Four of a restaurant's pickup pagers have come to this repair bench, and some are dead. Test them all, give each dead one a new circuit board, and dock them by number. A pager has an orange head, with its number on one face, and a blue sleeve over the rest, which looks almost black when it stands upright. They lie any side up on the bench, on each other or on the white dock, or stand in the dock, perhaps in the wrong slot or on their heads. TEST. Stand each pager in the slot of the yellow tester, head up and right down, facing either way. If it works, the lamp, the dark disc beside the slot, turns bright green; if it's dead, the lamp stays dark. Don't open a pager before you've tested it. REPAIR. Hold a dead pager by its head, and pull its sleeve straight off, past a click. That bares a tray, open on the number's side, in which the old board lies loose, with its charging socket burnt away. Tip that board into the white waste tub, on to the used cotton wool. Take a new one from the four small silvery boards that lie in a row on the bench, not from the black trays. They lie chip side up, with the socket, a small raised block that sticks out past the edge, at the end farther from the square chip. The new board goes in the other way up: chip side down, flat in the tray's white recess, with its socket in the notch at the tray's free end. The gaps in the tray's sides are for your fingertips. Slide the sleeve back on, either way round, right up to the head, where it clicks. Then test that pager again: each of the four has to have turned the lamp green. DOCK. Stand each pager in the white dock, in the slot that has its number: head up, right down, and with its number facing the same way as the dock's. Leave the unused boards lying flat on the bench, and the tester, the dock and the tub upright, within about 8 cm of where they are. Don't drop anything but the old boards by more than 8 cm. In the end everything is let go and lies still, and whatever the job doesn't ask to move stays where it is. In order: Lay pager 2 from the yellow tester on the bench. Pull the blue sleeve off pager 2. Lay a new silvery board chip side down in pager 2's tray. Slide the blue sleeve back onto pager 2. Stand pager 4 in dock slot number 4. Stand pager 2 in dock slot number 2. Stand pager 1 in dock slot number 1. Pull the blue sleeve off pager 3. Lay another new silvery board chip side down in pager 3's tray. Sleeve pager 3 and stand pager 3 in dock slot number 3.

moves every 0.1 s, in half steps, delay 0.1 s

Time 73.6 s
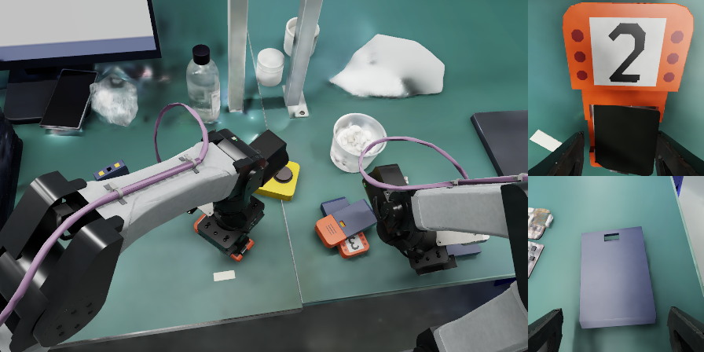C559 R599672319573566517514509401069 L500674317502600493559505580045

L479474494493498505500
L484466499
L492464509500498498500
L497468514
L496474511
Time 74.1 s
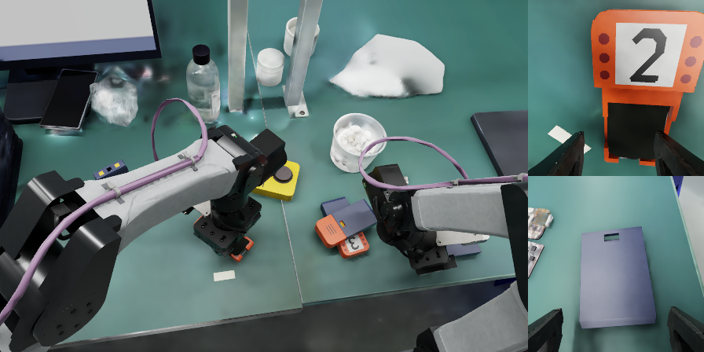C559 R599672319573566517514509401069 L499673315499600490559508580045

L498474512
L496476509
L496478509
L494478509
L494480509
